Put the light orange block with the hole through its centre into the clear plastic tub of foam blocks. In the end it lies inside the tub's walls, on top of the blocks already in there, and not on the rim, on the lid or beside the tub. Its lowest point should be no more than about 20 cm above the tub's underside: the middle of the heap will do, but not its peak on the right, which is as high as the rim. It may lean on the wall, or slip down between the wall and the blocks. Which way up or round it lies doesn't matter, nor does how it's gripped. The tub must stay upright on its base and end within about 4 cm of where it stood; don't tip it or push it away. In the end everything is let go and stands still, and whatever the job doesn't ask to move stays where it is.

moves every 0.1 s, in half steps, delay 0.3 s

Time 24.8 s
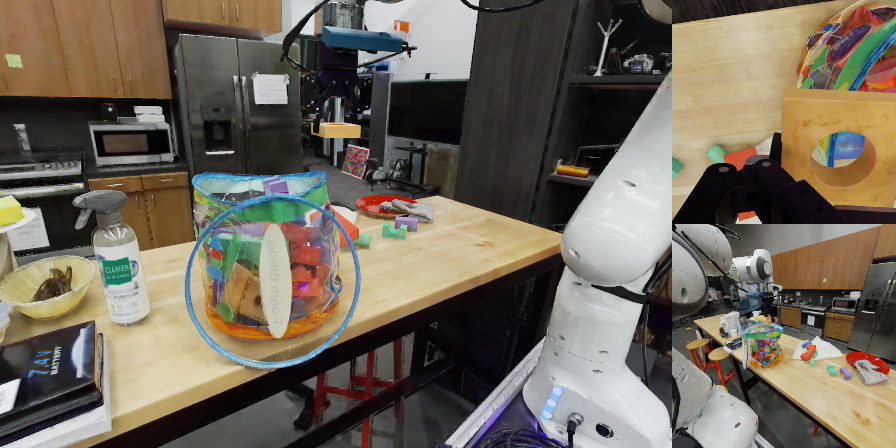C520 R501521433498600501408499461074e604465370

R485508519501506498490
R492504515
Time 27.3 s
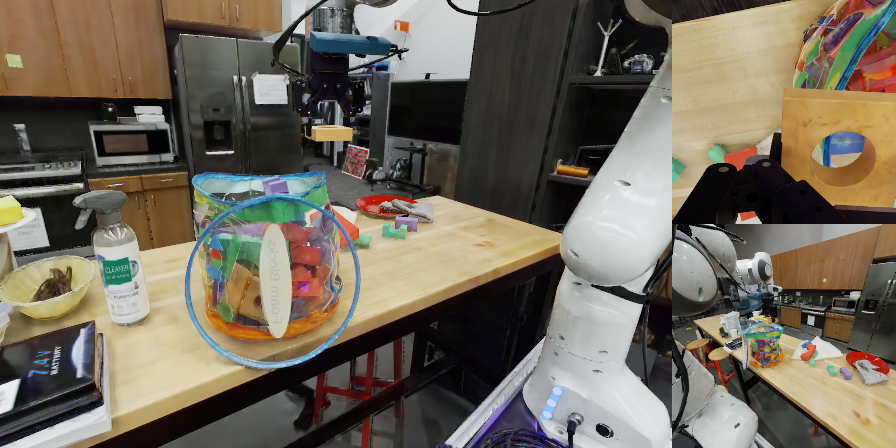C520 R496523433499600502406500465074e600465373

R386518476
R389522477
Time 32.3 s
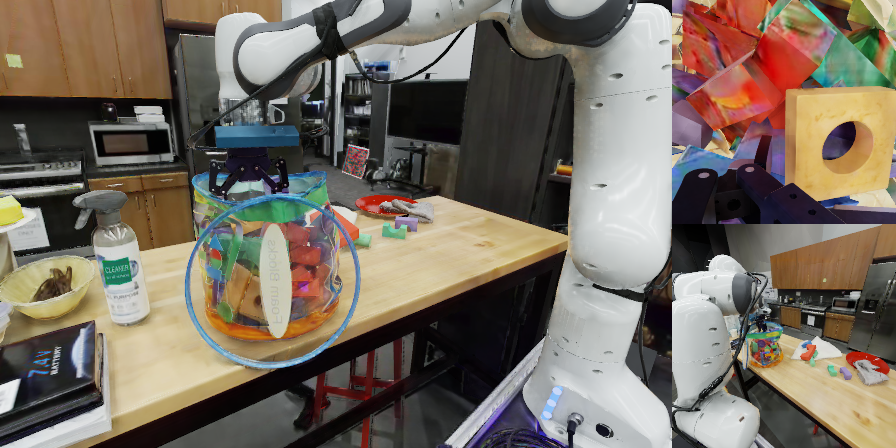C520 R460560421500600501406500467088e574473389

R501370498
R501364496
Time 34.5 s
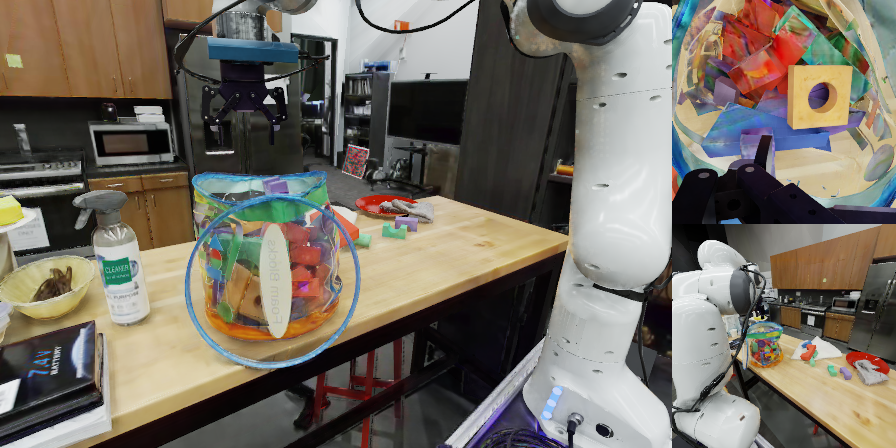C520 R460528421500600500406500467088e575472388

hold
hold
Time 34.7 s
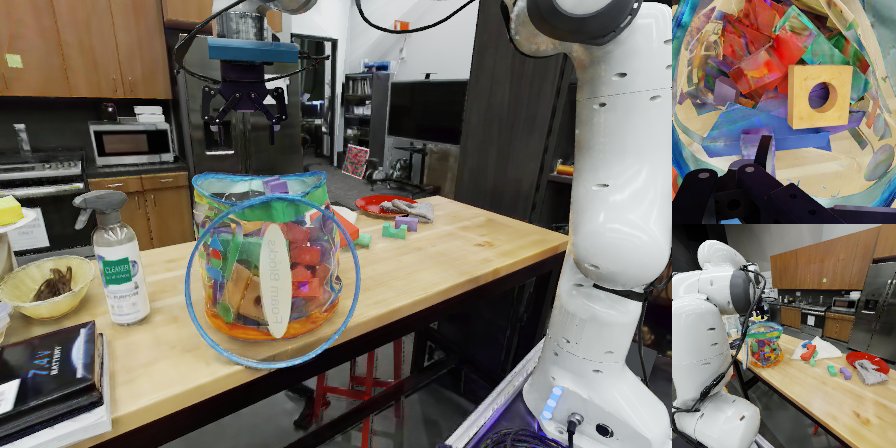C520 R460528421500600500406500467088e575472388

hold
hold
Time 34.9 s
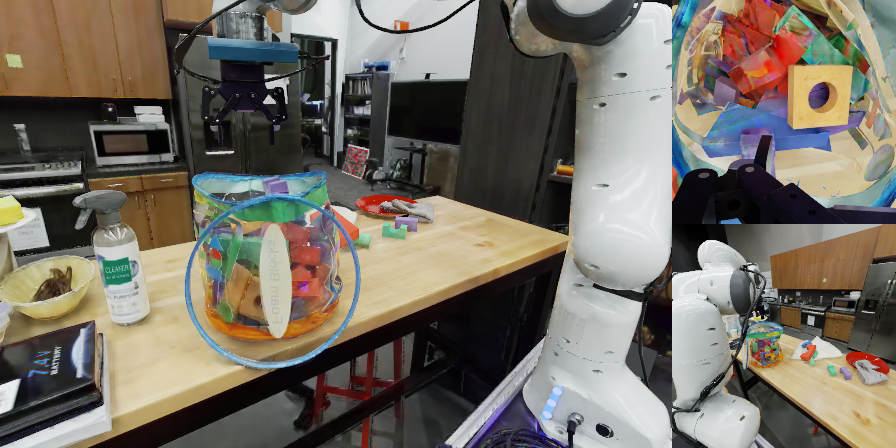C520 R460528421500600500406500467088e575472388

hold
hold
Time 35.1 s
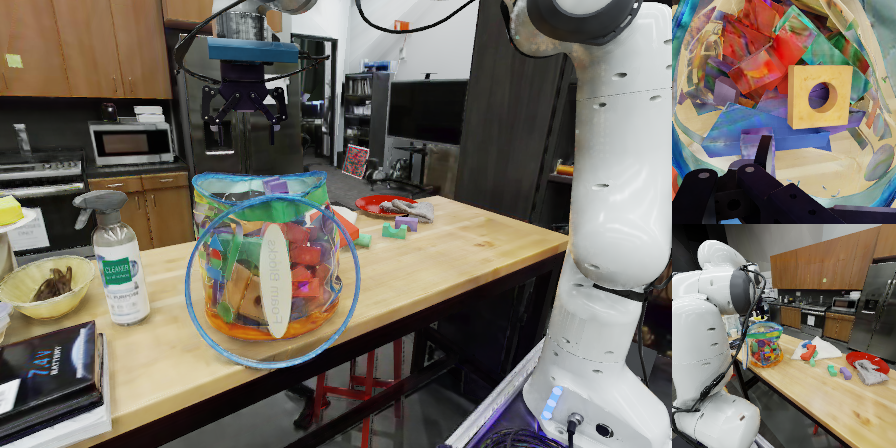C520 R460528421500600500406500467088e575472388

hold
hold
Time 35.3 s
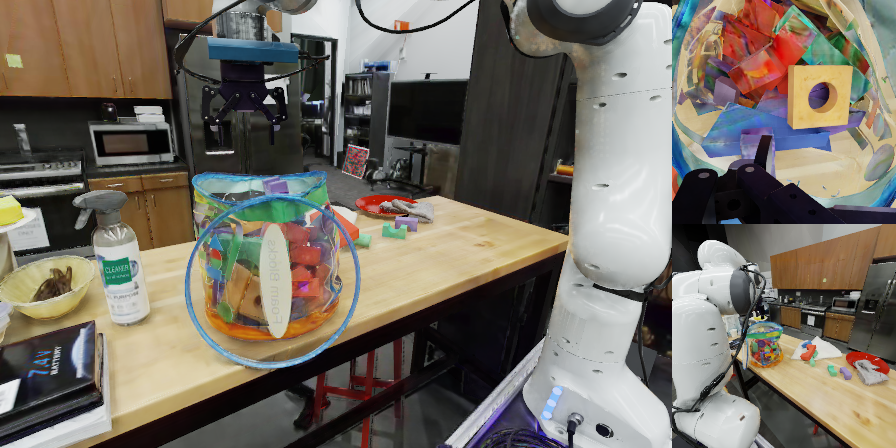C520 R460528421500600500406500467088e575472388

done
